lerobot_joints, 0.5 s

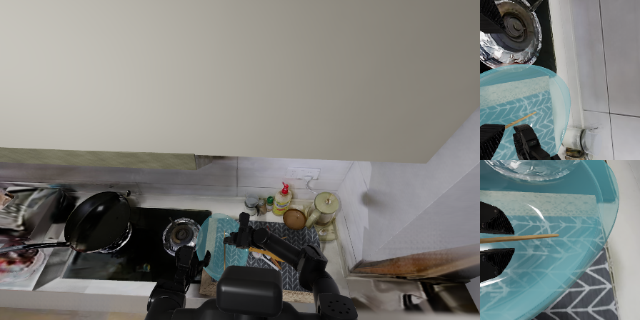R joints -48 -10 74 -60 -112 26 -37, 469 90 51, 24 41 -88, 0 -91 -42, 17. L joints 33 13 2 -139 8 45 -2, 376 231 182, 81 -11 -57, -16 -99 -3, 105. Camera -79 31 1390, 65 1 -76, 3 -100 2
{"right_j1.pos": -48.2, "right_j2.pos": -10.5, "right_j3.pos": 74.1, "right_j4.pos": -60.4, "right_j5.pos": -112.1, "right_j6.pos": 26.3, "right_j7.pos": -36.7, "right_grip.pos": 16, "left_j1.pos": 33.1, "left_j2.pos": 12.6, "left_j3.pos": 2.4, "left_j4.pos": -138.6, "left_j5.pos": 8.3, "left_j6.pos": 44.8, "left_j7.pos": -1.8, "left_grip.pos": 100}

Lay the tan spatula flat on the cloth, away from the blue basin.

{"right_j1.pos": -52.2, "right_j2.pos": -19.6, "right_j3.pos": 69.8, "right_j4.pos": -77.2, "right_j5.pos": -119.5, "right_j6.pos": 33.4, "right_j7.pos": -48.7, "right_grip.pos": 17, "left_j1.pos": 33.1, "left_j2.pos": 12.6, "left_j3.pos": 2.4, "left_j4.pos": -138.6, "left_j5.pos": 8.3, "left_j6.pos": 44.8, "left_j7.pos": -1.8, "left_grip.pos": 100}
